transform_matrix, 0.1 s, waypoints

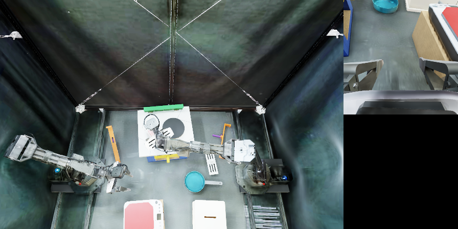R 171 90 179, 48 34 -81, -56 83 1, 55. L -55 210 112, -17 -79 -59, -98 10 16, 61. Camera -223 18 1238, 45 -2 -90, 0 -100 2
right matrix: -0.672 -0.564 0.480 0.171 -0.453 0.826 0.335 0.090 -0.586 0.008 -0.811 0.179; gripper: 0.055
left matrix: 0.066 -0.982 -0.174 -0.055 -0.609 0.099 -0.787 0.210 0.790 0.159 -0.592 0.112; gripper: 0.061

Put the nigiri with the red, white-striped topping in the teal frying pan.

right matrix: -0.666 -0.570 0.481 0.176 -0.461 0.821 0.336 0.093 -0.587 0.002 -0.810 0.173; gripper: 0.056
left matrix: 0.066 -0.982 -0.175 -0.055 -0.608 0.099 -0.787 0.210 0.791 0.158 -0.591 0.113
